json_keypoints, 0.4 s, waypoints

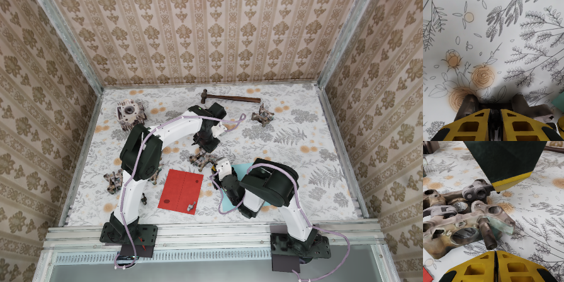R 281 4 31, 82 49 -31, 51 -86 -1, 0. L 354 41 58, 9 -6 -99, -65 -76 -1, 6. Camera -152 -30 946, 52 6 -85, 7 -100 -3
{"right": {"points": [182.7, -54.2, 68.2, 275.5, 13.1, 31.3, 285.8, -4.1, 31.2]}, "left": {"points": [343.2, 48.8, 177.7, 345.3, 31.3, 58.3, 362.1, 51.2, 58.5]}}

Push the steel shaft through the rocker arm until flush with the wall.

{"right": {"points": [183.8, -53.6, 67.2, 276.5, 13.3, 29.5, 286.7, -3.9, 29.5]}, "left": {"points": [342.9, 48.7, 175.3, 344.6, 35.5, 55.7, 357.5, 50.7, 55.8]}}
